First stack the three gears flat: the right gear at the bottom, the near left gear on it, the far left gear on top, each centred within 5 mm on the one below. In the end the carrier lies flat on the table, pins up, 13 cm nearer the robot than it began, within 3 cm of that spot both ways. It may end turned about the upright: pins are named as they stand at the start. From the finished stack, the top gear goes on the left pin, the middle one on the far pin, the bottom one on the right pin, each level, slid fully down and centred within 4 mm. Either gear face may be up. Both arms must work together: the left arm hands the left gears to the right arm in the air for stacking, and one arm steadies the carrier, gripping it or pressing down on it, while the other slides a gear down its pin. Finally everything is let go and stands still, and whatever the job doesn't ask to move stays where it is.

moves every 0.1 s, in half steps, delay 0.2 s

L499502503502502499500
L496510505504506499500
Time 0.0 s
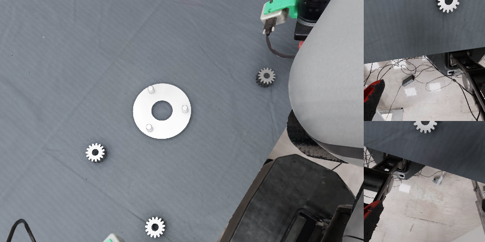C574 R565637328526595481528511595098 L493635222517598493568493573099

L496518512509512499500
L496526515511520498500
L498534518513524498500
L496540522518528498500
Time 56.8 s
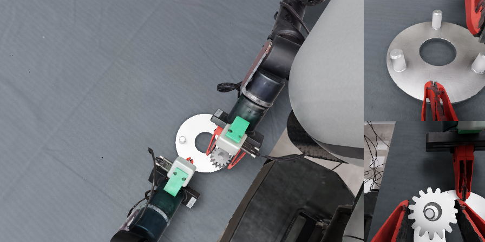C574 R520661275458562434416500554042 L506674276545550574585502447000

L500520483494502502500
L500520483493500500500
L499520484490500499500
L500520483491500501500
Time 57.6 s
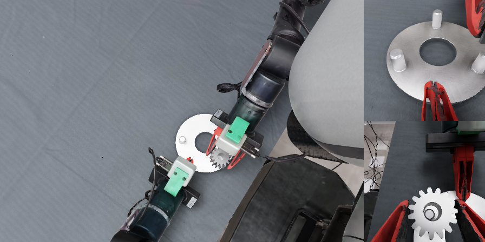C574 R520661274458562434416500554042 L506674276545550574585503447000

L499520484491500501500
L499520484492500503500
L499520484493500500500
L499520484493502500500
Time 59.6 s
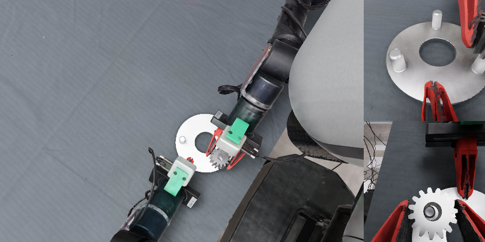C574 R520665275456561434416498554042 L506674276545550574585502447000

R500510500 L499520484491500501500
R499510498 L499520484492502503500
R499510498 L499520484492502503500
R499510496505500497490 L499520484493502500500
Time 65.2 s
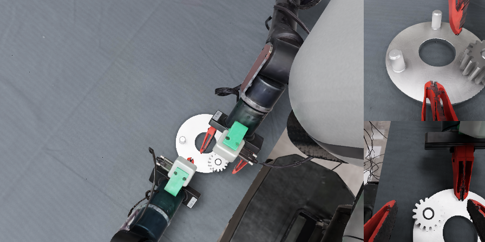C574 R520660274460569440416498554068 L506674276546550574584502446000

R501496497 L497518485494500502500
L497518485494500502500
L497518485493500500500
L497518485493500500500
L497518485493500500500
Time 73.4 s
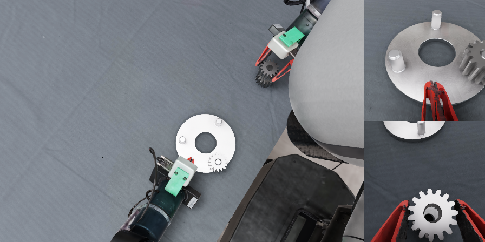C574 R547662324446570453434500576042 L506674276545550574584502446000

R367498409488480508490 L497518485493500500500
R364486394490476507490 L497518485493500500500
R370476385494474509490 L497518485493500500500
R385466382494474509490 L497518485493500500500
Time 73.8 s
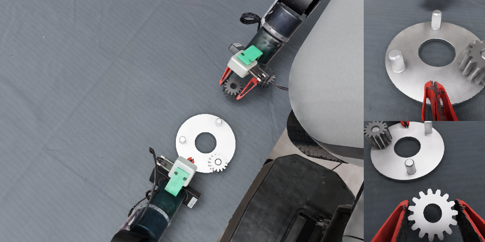C574 R525664312449566445428502569042 L506674276545550574584502446000

R406464389497478507490 L497518485493500500500
R431470411499482506490 L497518485491500501500
R460480440499488503490 L497518485491500501500
R482492473 L497518485494500502500
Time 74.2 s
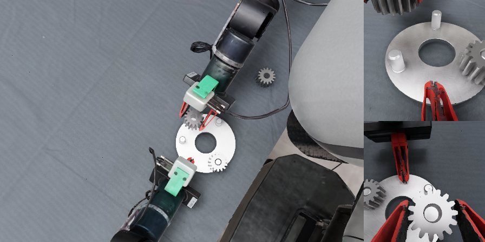C574 R504659293455562436418500557042 L506674276546550574584502446000

R494500494 L497518485494500502500
R496504501 L497518485492500503500
R497504502 L497518485494500502500
R497504502 L497518485494500502500
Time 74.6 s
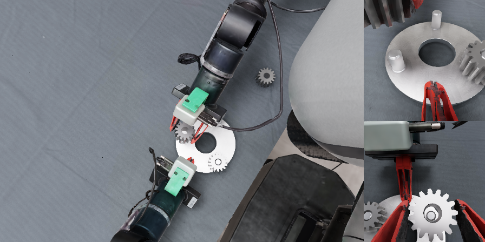C574 R501656287457561434416499554042 L506674276545550574584502447000

R498504501 L497518485493500500500
L497518485493500500500
L497518485493500500500
L497518485493500500500
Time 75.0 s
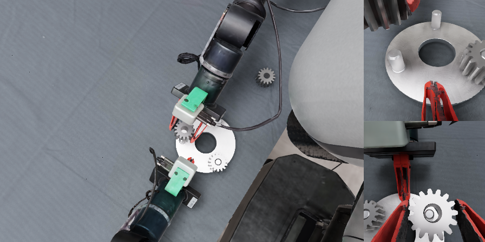C574 R501657287457562434416499554042 L506674276545550574584502446000

L497518485491500501500
L497518485491500501500
L497518485494500502500
L497518485494500502500
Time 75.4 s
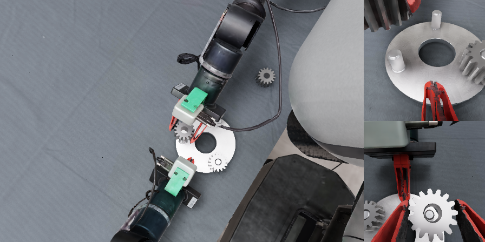C574 R501657287457562434416499554042 L506674276546550574584502446000

L497518485494500502500
R500512500 L497518485494500502500
R499524498 L497518485494500502500
R502528496 L497518485491500501500
R504526495497500502490 L497518485493500500500
R503522493 L497518485494500502500
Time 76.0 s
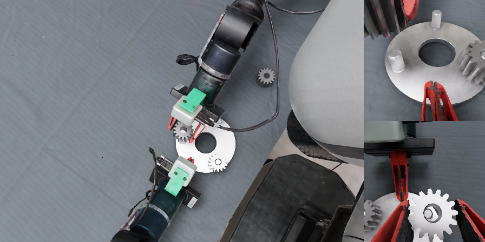C574 R500659288457562435416499554042 L506674276545550574584502447000

R502518496 L497518485494500502500
R501512497 L497518485492500503500
R501510497 L497518485491500501500
R502512496 L497518485494500502500
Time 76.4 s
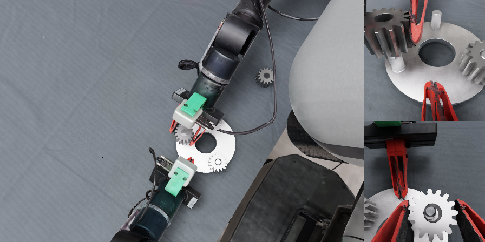C574 R501664287457562434416500555042 L506674276545550574584502446000

R502512496 L497518485494500502500
R501510494 L497518485493500500500
R498508494 L497518485493500500500
R498510494506498498490 L497518485493500500500
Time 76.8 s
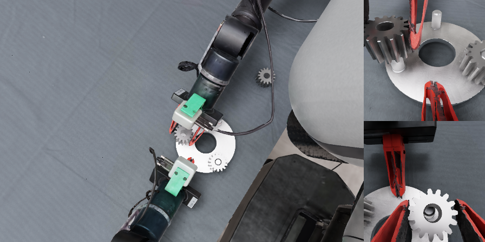C574 R501666287456562434416499555042 L506674276545550574584502447000

R498512494513498494490 L497518485493500500500
R501510494508500494490 L497518485493500500500
R498506497505500497490 L497518485492500503500
R500506500505500497490 L497518485492500503500
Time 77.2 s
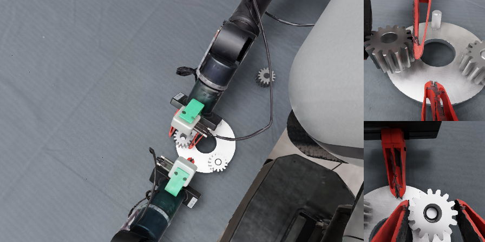C574 R500668286458565437416499554042 L506674276546550574584502446000

R499506498505500497490 L497518485494500502500
R499506498505500497490 L496518483493500500500
R499506498 L497518485493500500500
L497518485493500500500
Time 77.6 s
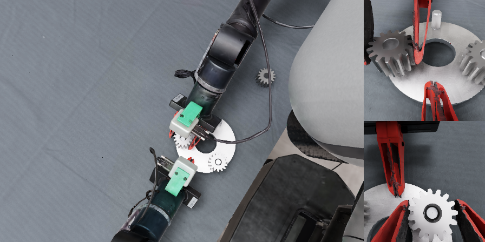C574 R500670286460569439416500555042 L506674276545550574584502446000

R499502498 L496518483493500500500
R500504500 L497518485491500501500
R502506499 L496518486491500501500
R501508497 L497518485494500502500
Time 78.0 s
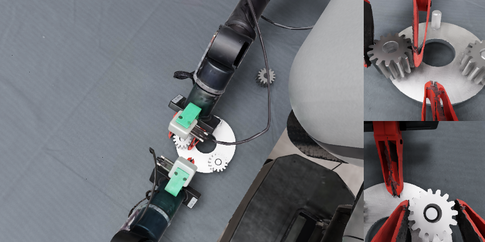C574 R500670286460569440416500555042 L506674276546550574584502446000

R502508496 L497518485494500502500
R502506496 L497518485492500503500
R501506497 L497518485492500503500
R501504497 L497518485494500502500
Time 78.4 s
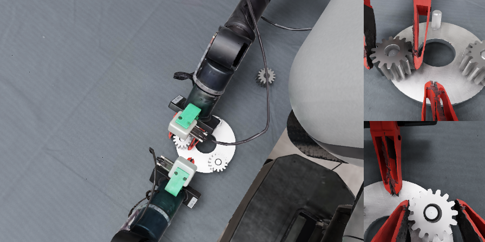C574 R500672286461570440416500555042 L506674276545550574584502446000

R501506497 L497518485494500502500
R501506497 L497518485493500500500
R501502497 L497518485493500500500
L496518483493500500500
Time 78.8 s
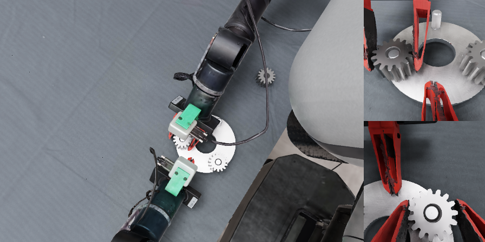C574 R500672286461570440416500555042 L506674276545550574584502446000

L497518485493500500500
L497518485493500500500
R502502496 L497518485493500500500
L496518486491500501500
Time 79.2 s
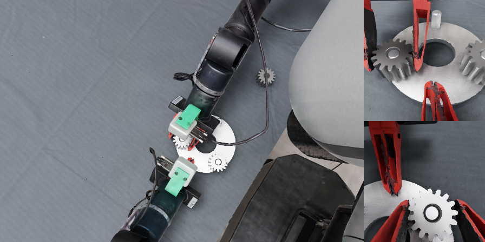C574 R500672286461570440416500555042 L506674276546550574584502446000

L496518486491500501500
L497518485492500503500
L497518485492500503500
L497518485494500502500
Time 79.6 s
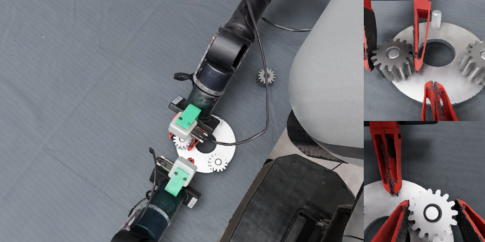C574 R500672286461569440416499554042 L506674276546550574584502446000

L497518485494500502500
L496518483493500500500
L494518484493500500500
L496518486493500500500
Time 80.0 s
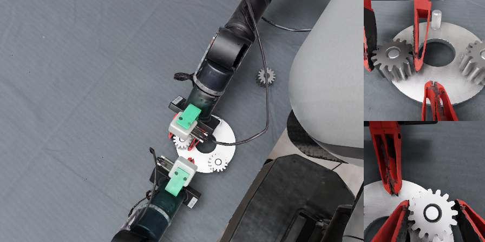C574 R500672286460569440416499554042 L506674276545550574584502446000

L497518485492500503500
L496518486492500503500
L496518486494500502500
R500500500502500499515 L496518486494500502500
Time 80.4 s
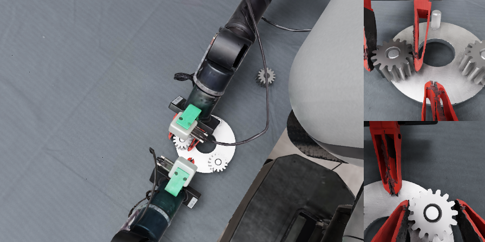C574 R500672286460569440416499554042 L506674276545550573584502446000

R500500500502500499515 L497518485493500500500
R500500500502500499512 L497518485493500500500
R501502509 L496518486493500500500
R501502509 L496518486493500500500
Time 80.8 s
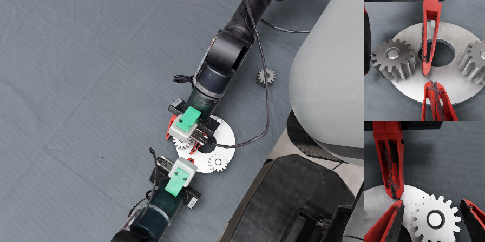C574 R500672284460569439416499553055 L506674276546550574584502446000

R501502509 L496518486492500503500
R500502507 L496518486492500503500
R499490506 L496518486494500502500
R499476503 L497518485494500502500
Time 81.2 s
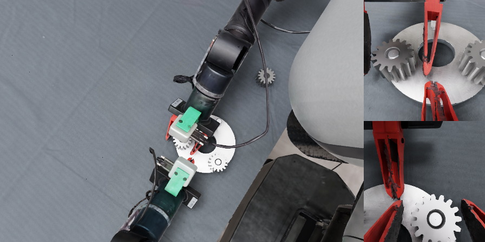C574 R500672285460569439416499554055 L506674276546550573584502446000

R498466501 L496518486493500500500
R498466501 L496518486494500502500
R498468501500498500513 L496520486491500501500
R498468501500498500513 L496518486492500503500
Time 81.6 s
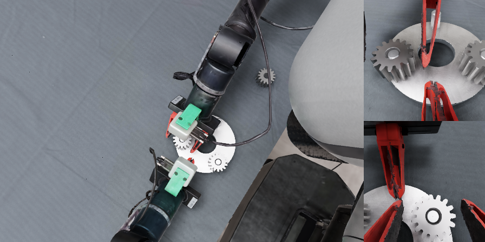C574 R500669285460570440416499554055 L506674276546550573584502446000

R498466501501500502506 L496518486492500503500
R500468500 L496518486494500502500
R500470500 L496518486494500502500
R498468501 L496518486494500502500
